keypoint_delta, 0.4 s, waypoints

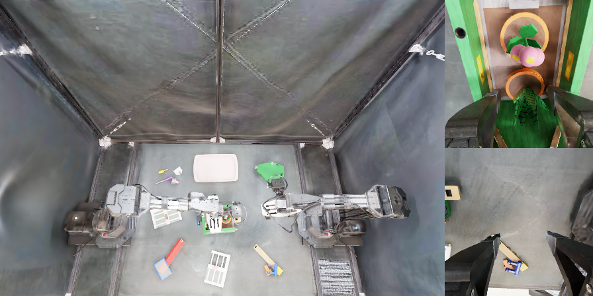R 247 1082 226, -2 100 3, 100 1 9, 54. L -16 1182 224, -2 100 -1, 10 -1 -99, 55. Camera 1243, 2 90 44, 100 -3 0

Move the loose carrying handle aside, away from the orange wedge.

R509543417467487494452498565 L500416501508500497507500506
